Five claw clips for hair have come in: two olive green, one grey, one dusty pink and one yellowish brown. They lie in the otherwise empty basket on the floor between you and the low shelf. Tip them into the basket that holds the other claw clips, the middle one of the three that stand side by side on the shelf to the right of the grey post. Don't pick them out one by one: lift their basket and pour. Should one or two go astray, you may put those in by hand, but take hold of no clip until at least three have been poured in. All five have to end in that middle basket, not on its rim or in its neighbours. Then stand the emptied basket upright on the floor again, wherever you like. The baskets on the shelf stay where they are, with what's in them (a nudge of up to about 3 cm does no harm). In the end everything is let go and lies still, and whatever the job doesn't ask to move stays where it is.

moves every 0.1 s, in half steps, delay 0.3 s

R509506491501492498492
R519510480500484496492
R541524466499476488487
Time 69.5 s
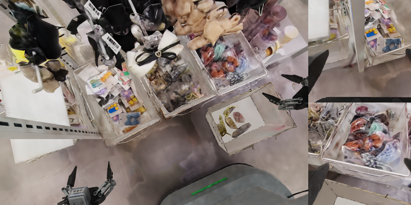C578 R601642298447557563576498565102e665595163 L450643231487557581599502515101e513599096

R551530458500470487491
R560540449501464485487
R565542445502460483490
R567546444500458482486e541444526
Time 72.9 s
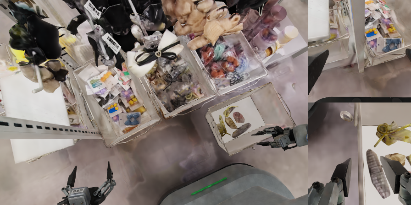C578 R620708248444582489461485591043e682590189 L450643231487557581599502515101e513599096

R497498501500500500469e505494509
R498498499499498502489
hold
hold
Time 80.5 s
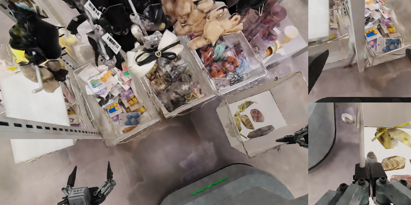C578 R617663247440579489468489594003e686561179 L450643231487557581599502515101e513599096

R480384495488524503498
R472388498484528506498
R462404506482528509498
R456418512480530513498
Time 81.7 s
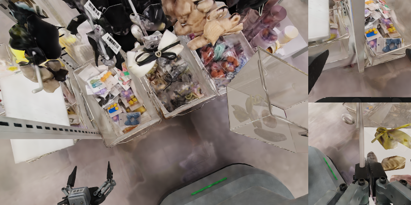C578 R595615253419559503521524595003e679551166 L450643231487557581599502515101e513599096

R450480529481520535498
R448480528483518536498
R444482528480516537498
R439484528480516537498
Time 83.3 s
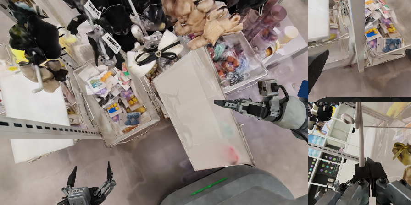C578 R530610274402511518517592534003e679602211 L450643231487557581599502515101e513599096

R402466559482510514498
R421474584487508514498
R448482608489510514498
R459486611488508516498
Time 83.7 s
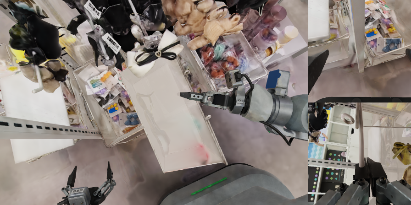C578 R508606280403512519516597519003e662621228 L450643231487557581599502515101e513599096

R480490606486504520498
R494490599485502526498
R511494583485502526498e476510508
R520498570485502526498
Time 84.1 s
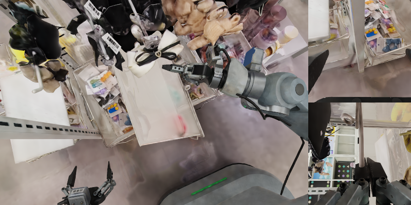C578 R500605301403505524507599508003e647629235 L450643231487557581599502515101e513599096

R523496549487502523498
R525496541488504521498
R522494528490502520498e514492507
R520492523493500519498e519488511
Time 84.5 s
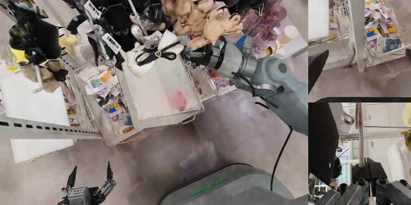C578 R503606315404493526492600497003e644631237 L450643231487557581599502515101e513599096

R520494519495500515498
R519494516495500515498
R522490515494502517498
R522490515494502517498e515490505
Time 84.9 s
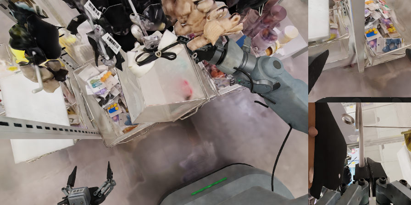C578 R507607320405486528482598490003e645630237 L450643231487557581599502515101e513599096

R523490513494502517498e520486510
R521494512495502515498
R522494510494502517498
R522494509494502517498
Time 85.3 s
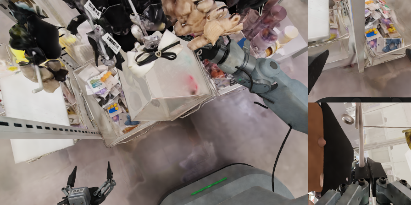C578 R511607323407479530474596486003e646630236 L450643231487557581599502515101e513599096

R524494510494502517498e515490505
R526494510494502517498e518486509
R527498509494502517498
R528498507493504519498
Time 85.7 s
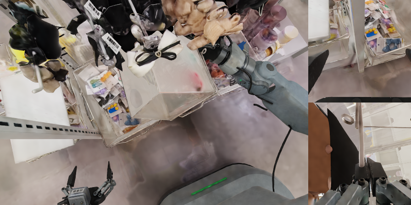C578 R516608326410472534464591481003e648629235 L450643231487557581599502515101e513599096

R527498504493504519498
R524498505494504517498e512492503
R516492503498502513498e514488513
R505492498
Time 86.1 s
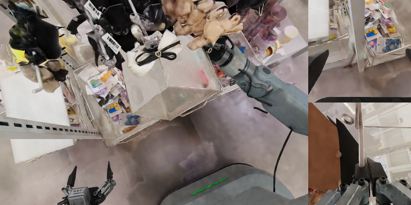C578 R520610327414466538456587479003e650628235 L450643231487557581599502515101e513599096

R502488496
R503484499
R503484499
R503484499
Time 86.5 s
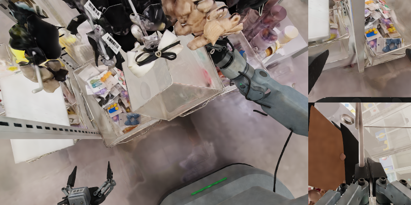C578 R522611328416463540452585477003e651627235 L450643231487557581599502515101e513599096

R501490498
R501494498
hold
hold
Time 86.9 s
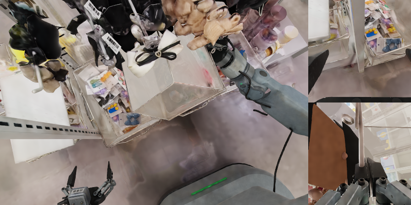C578 R523610328417462540451584478003e651627236 L450643231487557581599502515101e513599096

hold
hold
hold
hold
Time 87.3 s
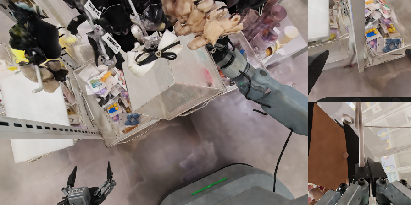C578 R523610328417461540451584478003e651627236 L450643231487557581599502515101e513599096

R499494484504504502498
R498486468509510504498
R500488436510510507498
R506490414508510506498e519500443
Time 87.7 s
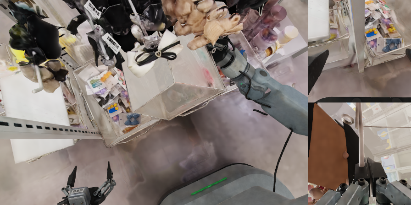C578 R523609327417461540450584480003e651628234 L450643231487557581599502515101e513599096

R515500392505506504498e534490430
R521502379505502504498
R522508377504498502498
R521512379504494502498
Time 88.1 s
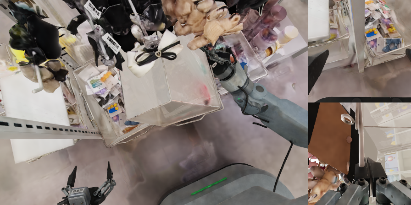C578 R525606312422454543445583489003e654627224 L450643231487557581599502515101e513599096

R519514378506490501498
R517518377509490500498e530472443
R527516384519488498498e535468459
R541510398526486497498
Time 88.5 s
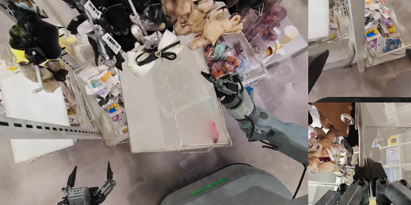C578 R528607291422451539444583492003e661623214 L450643231487557581599502515101e513599096

R562490450534498490498
R575478496535510484498
R585464526534522481498
R583466527530526479498
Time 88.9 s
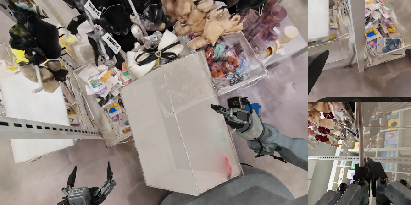C578 R537609268417448522447585503003e671613208 L450643231487557581599502515101e513599096

R579480521527528476498e553408464
R578486513527528473498e545404453
R572490508524526469498
R563492504524522465498
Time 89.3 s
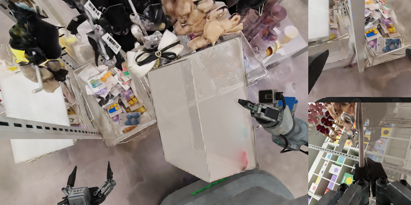C578 R553603274414455525463588530003e683596207 L450643231487557581599502515101e513599096

R550500498523514462498
R543506494522508459498
R537512492521500457498
R536512491520498459498
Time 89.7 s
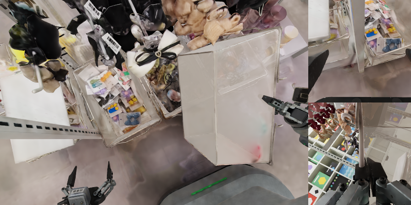C578 R565601276411468532486587547003e689579200 L450643231487557581599502515101e513599096

R533514487520494459498e493442450
R534516485522492459498
R536514484524490460498
R537512483525488463498
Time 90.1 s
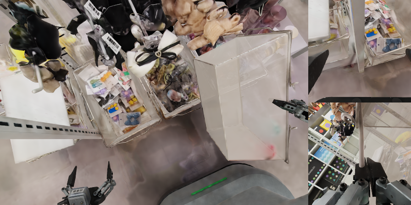C578 R573604272404494526511579561003e690562191 L450643231487557581599502515101e513599096

R538510476526484466498
R542510474526482466498e483488458
R546514474526480466498e480498455
R549512477526480468498
